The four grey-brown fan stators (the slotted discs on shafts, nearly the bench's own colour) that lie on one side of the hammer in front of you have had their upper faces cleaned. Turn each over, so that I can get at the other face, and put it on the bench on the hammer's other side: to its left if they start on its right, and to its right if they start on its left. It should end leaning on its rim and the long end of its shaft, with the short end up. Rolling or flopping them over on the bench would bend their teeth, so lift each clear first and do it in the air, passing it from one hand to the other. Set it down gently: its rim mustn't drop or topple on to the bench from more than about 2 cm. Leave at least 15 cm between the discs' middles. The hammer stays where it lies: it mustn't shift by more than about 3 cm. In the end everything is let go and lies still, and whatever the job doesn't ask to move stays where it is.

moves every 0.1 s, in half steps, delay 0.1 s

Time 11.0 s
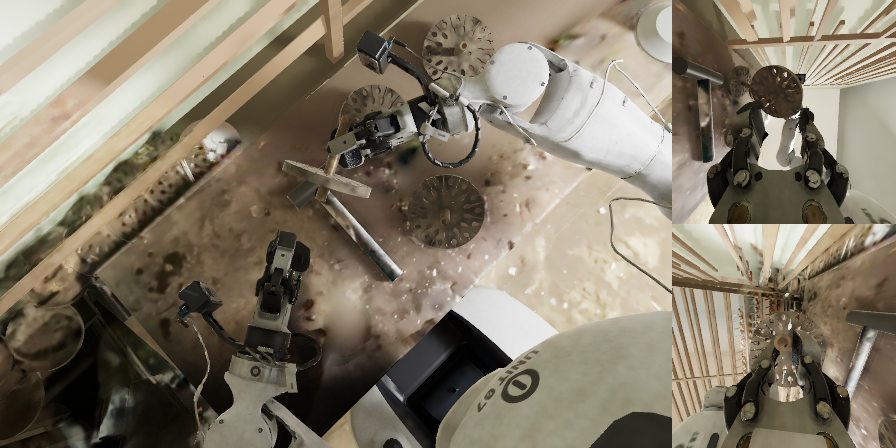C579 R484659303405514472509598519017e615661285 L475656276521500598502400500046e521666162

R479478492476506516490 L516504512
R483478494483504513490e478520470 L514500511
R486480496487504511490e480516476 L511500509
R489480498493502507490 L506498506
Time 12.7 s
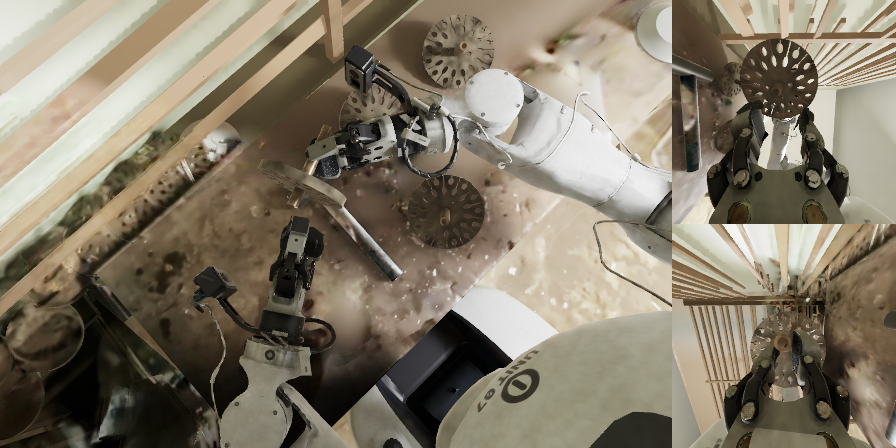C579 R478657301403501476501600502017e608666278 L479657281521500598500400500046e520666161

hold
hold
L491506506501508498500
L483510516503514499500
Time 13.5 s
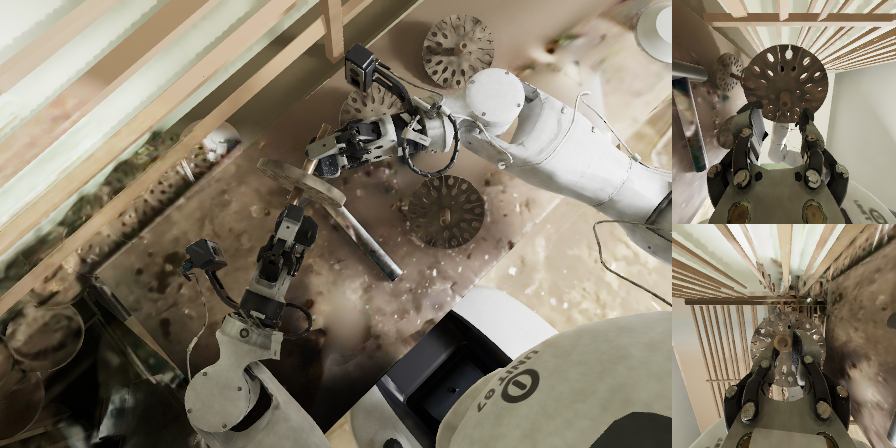C579 R478657301403500476500600502017e608666278 L476659286538497592499400497046e506668169

L498502518503510499500
L500502519502510501500
L502502513500506500500
L501500510
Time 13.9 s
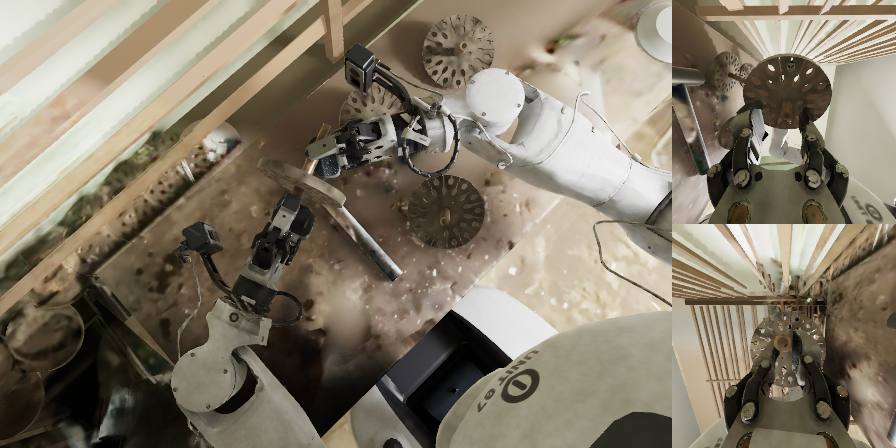C579 R478657301403500476500600502017e608666278 L476659289544496590498400496046e501668172

L504500509e485500493
L504498509e485500493
L505502508
L504500509
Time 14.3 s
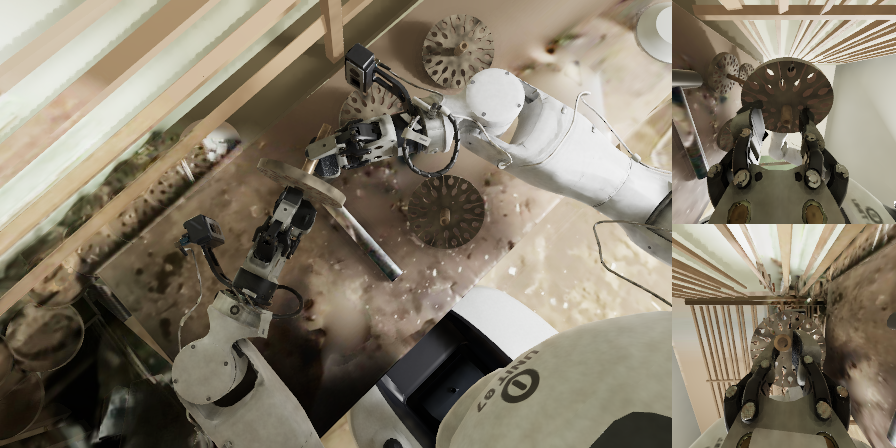C579 R478657301403500476500600502017e608666278 L477659291544496590498400496046e500668173

L502500508
L502500504500500500460
L502500501500500500460
L502500501500500500467
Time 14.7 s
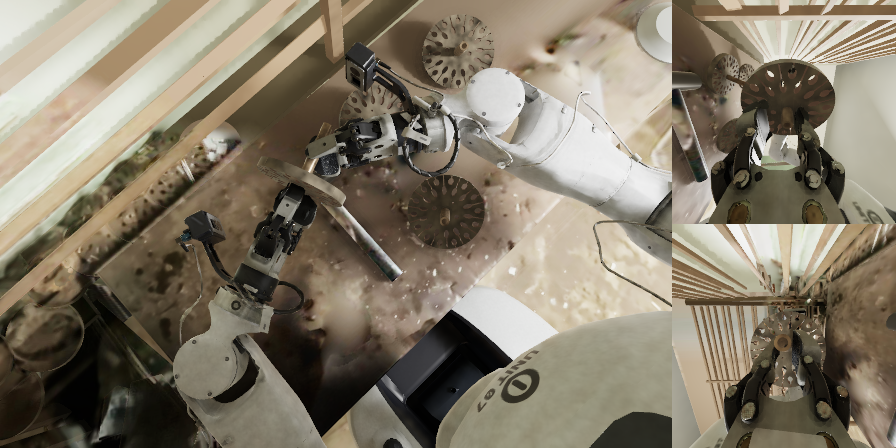C579 R478657301403501476500600502017e608666278 L477658292544495590498400495016e499668173

L501506498499500502485
L501506498499500502485
L501506498500500500485
L501506498
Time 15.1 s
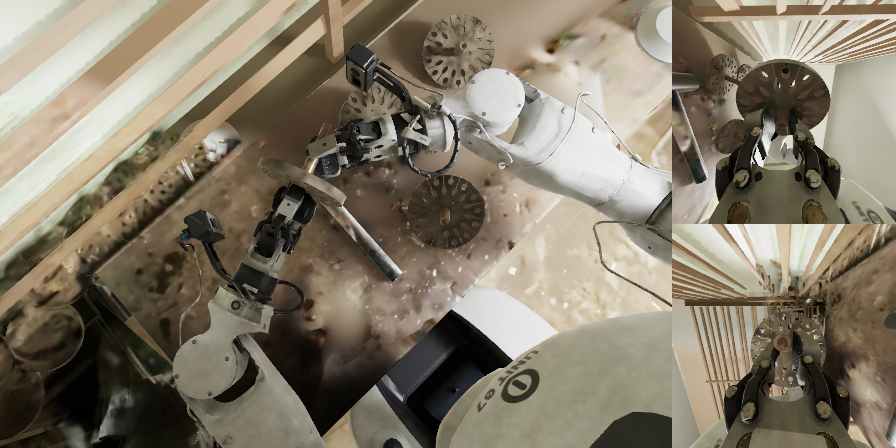C579 R478657301403501476500600502017e608666278 L477658292544495590499400495016e499668173

L501506498
L501506498
L500506500
L500506500
L501506498
L501506498
L500506500
R500498500500498500526 L500506500
R501498498500498500526 L501506498
R503502499501500498520 L503504499
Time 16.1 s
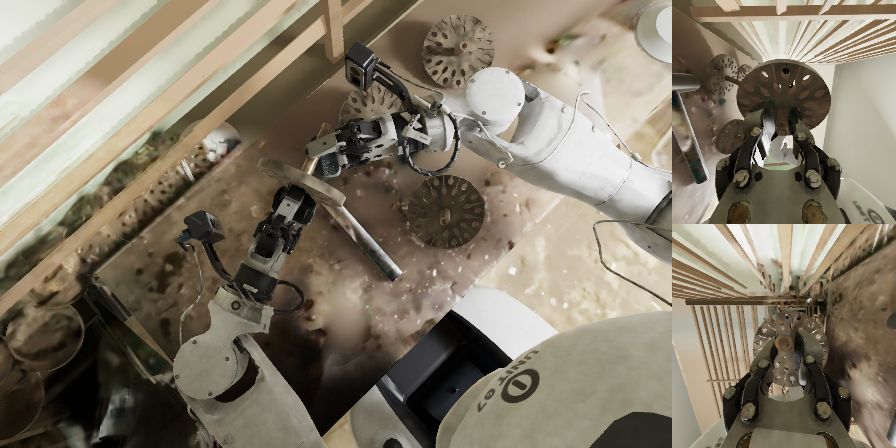C579 R478655301403499475499600501040e609666278 L477659292543496590498400496016e499668173

R503510502 L503496499
R523512505499500497524 L489496495
R542514507499500497523 L475496492
R561524511503502495513 L459498491
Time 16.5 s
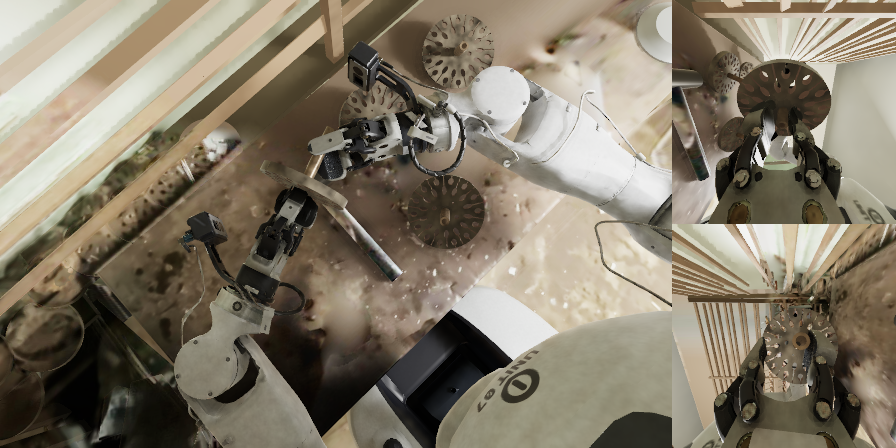C579 R483653300404497474497600502066e613666277 L475662291545497589498400498016e498667173

R570534512504504493500 L454492491
R549538509501504491500 L473484495
R551542505511502490500 L474484496503498502490e476496493
R564542502523502493500 L469488493501498503490e471496489
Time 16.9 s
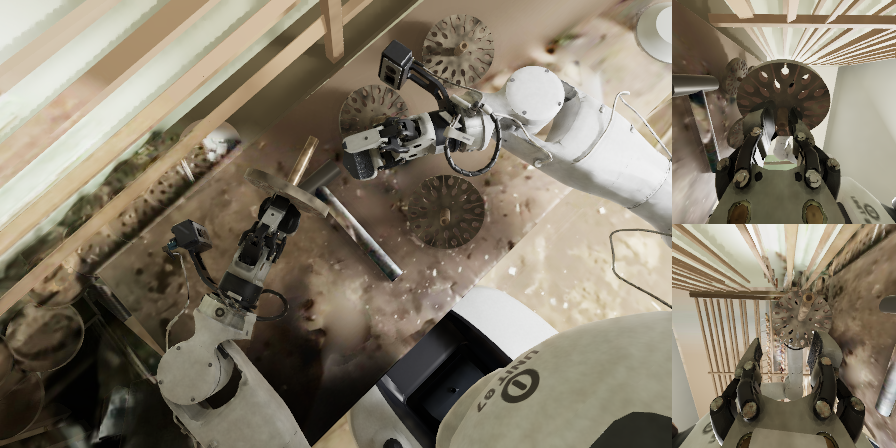C579 R493655300404498474496600506066e621663275 L471663289544498590498400499016e495667172

R548542506517502492500 L475490494
R549546500521502489500 L476490497502498501490
R564546499533502492500 L470492496499496502490
R548544501522502490500 L472488497
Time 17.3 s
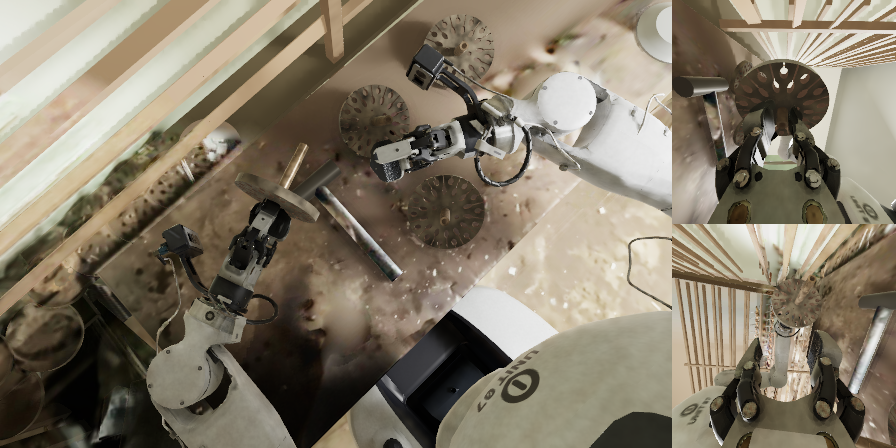C579 R504658298404503474496597526066e631659273 L466666288542503591499400503016e492667171

R549546500522502490500 L474492496498494503490
R561546495533500492500 L472498497492494505490
R549544500521502492500 L476492497495496504490
R549544497521502492500e535480470 L478492498495494504490
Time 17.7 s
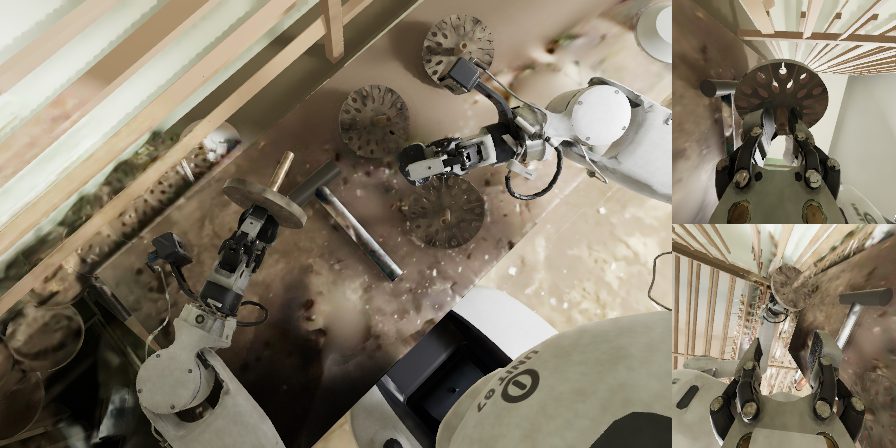C579 R512662296404508474496591542066e640654269 L462670287539510591501401511016e490666170

R562550494533502492500 L473496498491490506490
R546542498521504492500 L480492497496494507490
R543542498521504492500 L483496497494494506490
R554544493535502493500 L479506496487492506490
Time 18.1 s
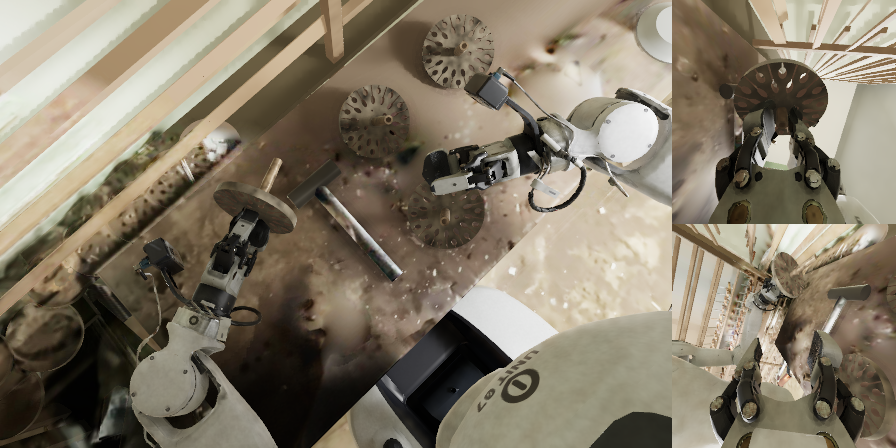C579 R521666293404513475495580560066e646650262 L458673286534519592503402519016e489666168

R558550493537502492500 L476512497484490507490
R554548493537502492500 L479510499486490508490
R547544496537502492500 L484510500486492508490
R543540496536502494500 L484512500486492508490
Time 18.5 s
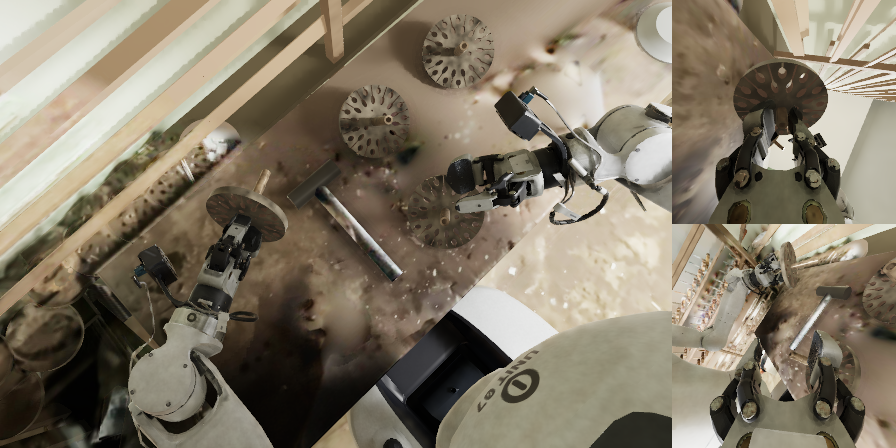C579 R530671290404520479495559581066e650647253 L453680285526535590505406535016e488666167

R539540498536502494500 L486510501486490508490
R534538498536502494500 L487506502486490508490
R531534500536504494500 L493506503489494507490
R528534501536504494500e501488452 L492504505491494506490
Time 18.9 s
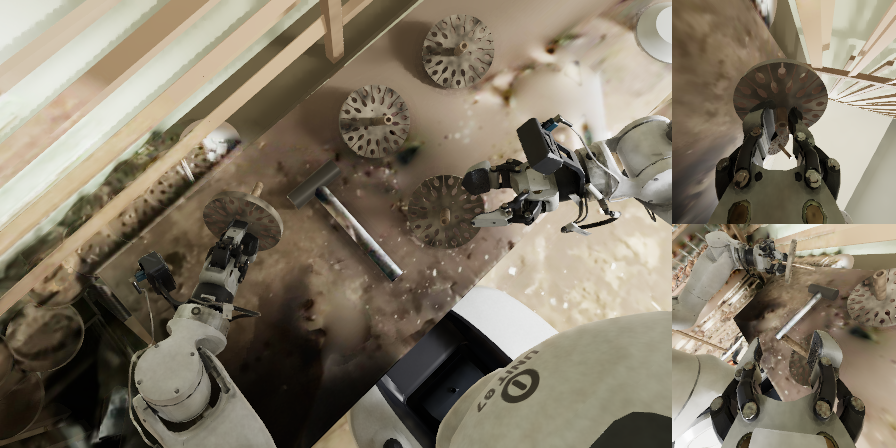C579 R536675287405526485494533594066e650646241 L451687284518548586506413548016e487665166

R525532501536502494500e503484460 L492500505494496506490
R525532497536500494500 L493496507497496505490
R522530499537502497500 L493496507497496505490
R521530501537504497500e500482462 L493496507
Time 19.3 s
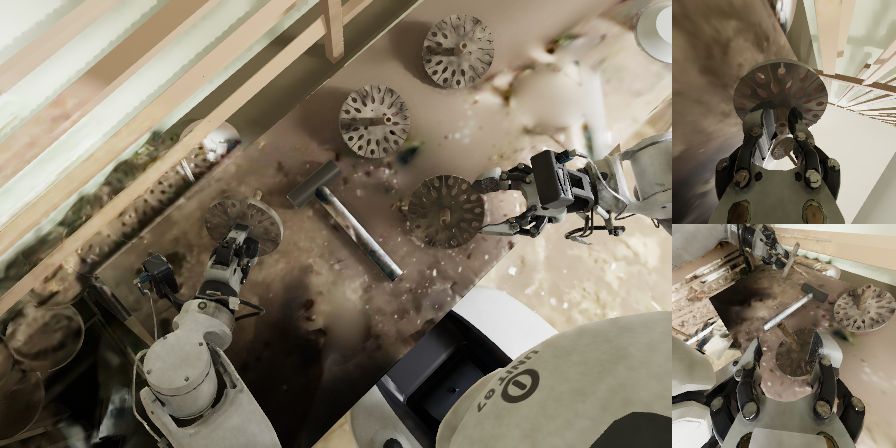C579 R539679286405529491492504600066e648645232 L450692283513555582506417555016e487665166

R520530503537504497500e523466489 L496494510
R521536489536498494500 L495498509503500502490
R516528493520500494500 L498492508
R509526496515500495500e534468525 L498490508
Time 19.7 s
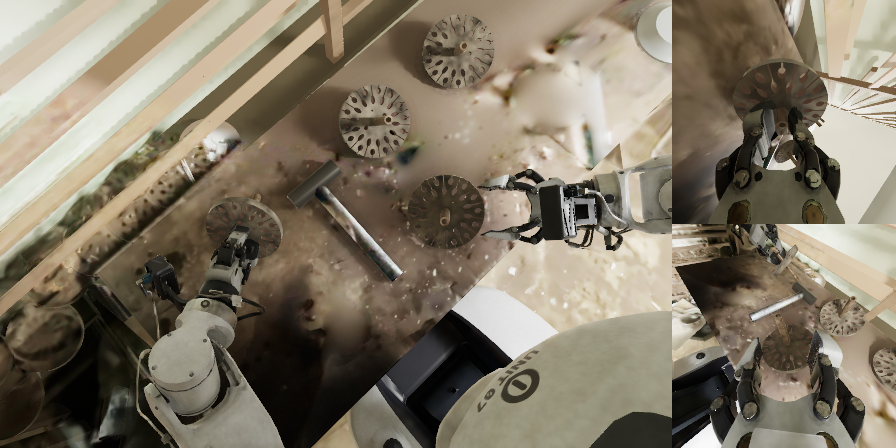C579 R541681285405530499493481598066e650641228 L450694283512556582507417556016e487665166

R507528500524500496500e537464535 L496492510
R512534488523496493500 L496496507
R509532494515498495500 L497498505
R505528499509500496500 L497500505
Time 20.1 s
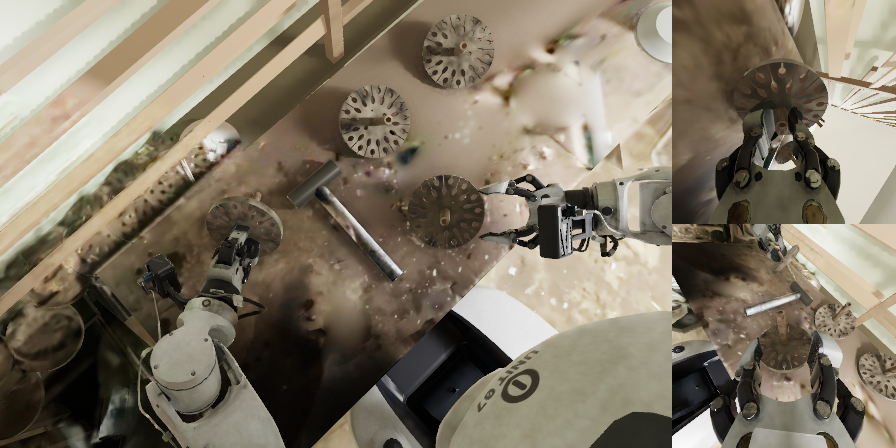C579 R541683285405530503492466594066e653638230 L449695284512555582507417555016e487666167

R503528499509502496500 L497502505
R503524499508500495500 L498502503
R506520501
R510518504
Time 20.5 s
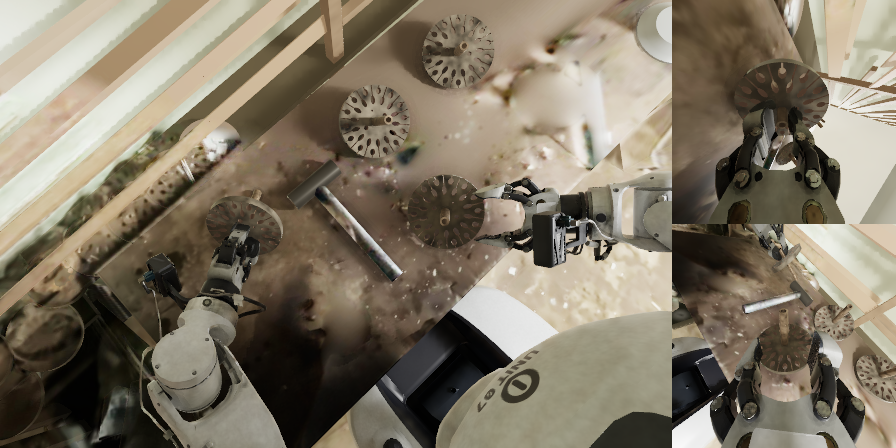C579 R539684285405530504492462592066e653638231 L449696285513554583508416554016e487666167

R511518502
R511518502
R511518502
R506512501
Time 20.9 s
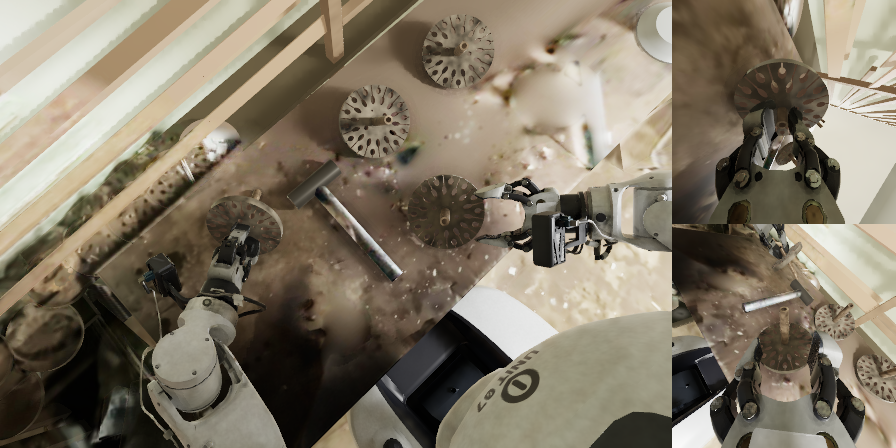C579 R540686285405531504492462592066e654638231 L449696285513554583508416554016e487666167

R503508502
R502504501
hold
hold
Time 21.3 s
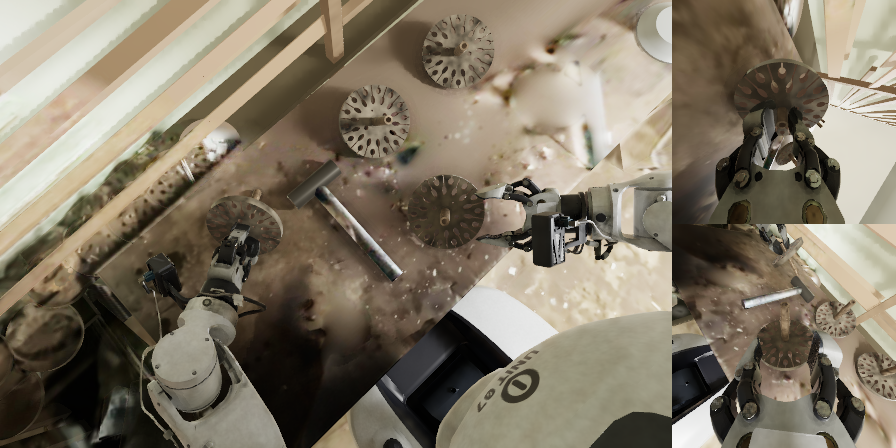C579 R540687285405532504492462592066e653640232 L449696285513554583508416554017e487666167

hold
R485510502500500500495 L498500499500500500521
R467520504500500500495 L498500499500500500521
R454526507499500502486 L497498498500500500526
R446526507500500504489 L498496496500500500513
R449524506500500504477 L498486487500500500507
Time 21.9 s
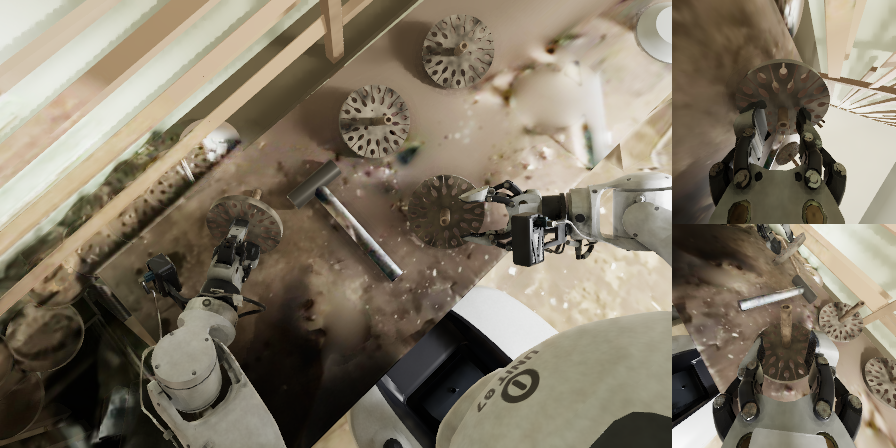C579 R533692286405531504492462592053e649645234 L449696284513554583507416554044e487666166

R455522505499500502482 L496478479
R474510505499500502460 L497474475
R491500504499500502464 L500472474
R499500502500500500478 L503470476
